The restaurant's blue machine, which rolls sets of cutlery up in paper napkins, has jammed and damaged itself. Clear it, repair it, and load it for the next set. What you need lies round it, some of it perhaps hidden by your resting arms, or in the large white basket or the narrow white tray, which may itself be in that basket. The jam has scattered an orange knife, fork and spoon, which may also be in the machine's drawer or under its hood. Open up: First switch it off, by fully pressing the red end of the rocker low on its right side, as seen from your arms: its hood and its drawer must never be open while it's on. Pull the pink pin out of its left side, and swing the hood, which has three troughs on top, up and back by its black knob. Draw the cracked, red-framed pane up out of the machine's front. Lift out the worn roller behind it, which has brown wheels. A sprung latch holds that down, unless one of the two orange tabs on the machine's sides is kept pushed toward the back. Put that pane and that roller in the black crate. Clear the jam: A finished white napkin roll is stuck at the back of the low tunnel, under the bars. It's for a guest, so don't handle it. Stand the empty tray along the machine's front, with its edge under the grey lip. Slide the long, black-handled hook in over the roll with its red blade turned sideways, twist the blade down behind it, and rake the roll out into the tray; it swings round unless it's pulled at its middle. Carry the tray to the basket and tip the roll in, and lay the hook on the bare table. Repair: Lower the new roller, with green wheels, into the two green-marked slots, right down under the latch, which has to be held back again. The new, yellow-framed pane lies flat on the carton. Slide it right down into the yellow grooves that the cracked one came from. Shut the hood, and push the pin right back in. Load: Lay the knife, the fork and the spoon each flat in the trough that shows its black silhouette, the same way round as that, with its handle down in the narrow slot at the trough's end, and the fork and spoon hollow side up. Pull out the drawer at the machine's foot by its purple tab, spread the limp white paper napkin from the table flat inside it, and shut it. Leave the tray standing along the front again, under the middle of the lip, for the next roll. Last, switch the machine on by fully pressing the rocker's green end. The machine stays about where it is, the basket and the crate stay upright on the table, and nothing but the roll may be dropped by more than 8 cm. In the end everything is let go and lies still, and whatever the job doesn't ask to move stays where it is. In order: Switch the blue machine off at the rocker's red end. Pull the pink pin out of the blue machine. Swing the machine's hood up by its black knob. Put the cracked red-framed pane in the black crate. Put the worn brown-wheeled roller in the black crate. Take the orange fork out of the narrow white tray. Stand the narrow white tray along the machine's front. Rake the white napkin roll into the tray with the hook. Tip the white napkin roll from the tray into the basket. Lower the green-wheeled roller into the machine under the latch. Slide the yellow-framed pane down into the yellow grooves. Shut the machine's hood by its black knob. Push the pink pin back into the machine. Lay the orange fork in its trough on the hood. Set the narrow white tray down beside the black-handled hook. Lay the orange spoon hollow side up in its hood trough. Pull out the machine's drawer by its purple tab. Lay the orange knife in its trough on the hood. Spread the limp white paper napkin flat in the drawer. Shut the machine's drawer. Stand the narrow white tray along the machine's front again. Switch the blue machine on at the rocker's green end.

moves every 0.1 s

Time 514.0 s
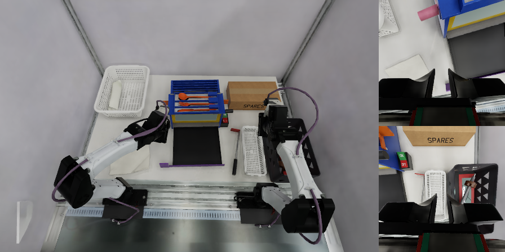C558 R584696368513571569599488494025 L465709366513578562598501478034

L478503503506483495500
L479502504507483495500
L477504503507482495500
L471510499506481496500
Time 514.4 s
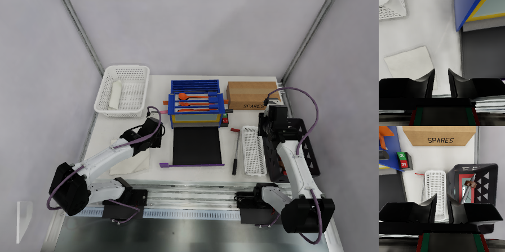C558 R584696368513571569599488494025 L455715361502578562600503494034

L477505502506483496500
L481502505507485496500
L485501506507486496500
L484502504506487496500
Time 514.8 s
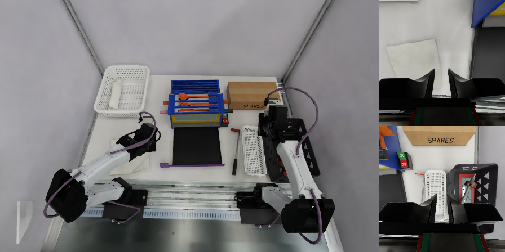C558 R584696368513571569599488494025 L448719358494578562600504504034

L487500506506488496500
L490498508506490496500
L492497508506491497500
L494497508506492497500
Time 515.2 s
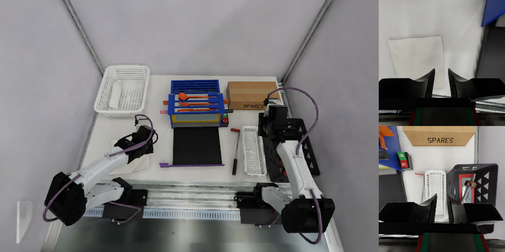C558 R584696368513571569599488494025 L444722356489578561599504512034

L494496509506492497500
L494496508506492497500
L493497508506492497500
L496496509506494497500
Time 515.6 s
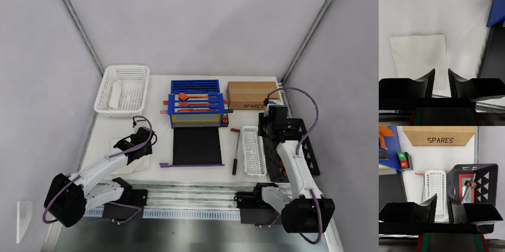C558 R584696368513571569599488494025 L442723355486578561599504516034

L497494510506495497500
L500492512506496497500
L501492512506496497500
L501492512506496497500
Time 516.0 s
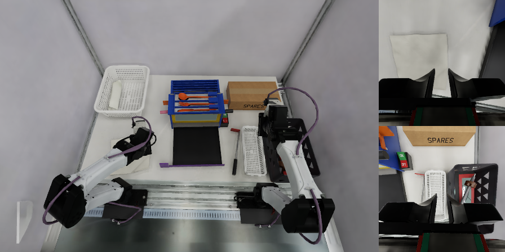C558 R584696368513571569599488494025 L441723355486578561598504517034

L501492512506496497500
L501493511506497497500
L502494508505498497500
L502495505503499498500
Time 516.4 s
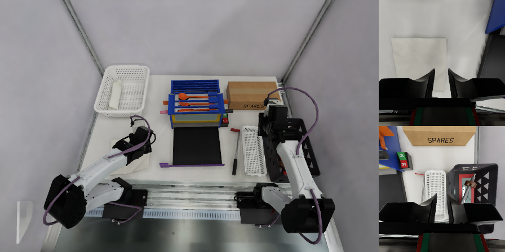C558 R584696368513571569599488494025 L441722357486576563598502520034

L502497503
L500500501
L500500500
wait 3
L504512498
L506522498499502500500
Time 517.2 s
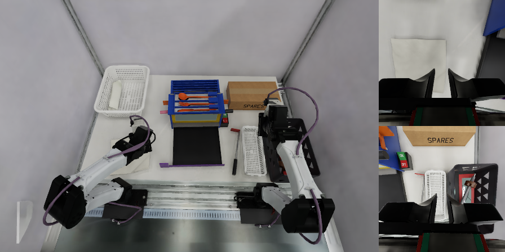C558 R584696368513571569599488494025 L441722358486575565598500521034

L507526497
L505526496
L506520498
L505514499
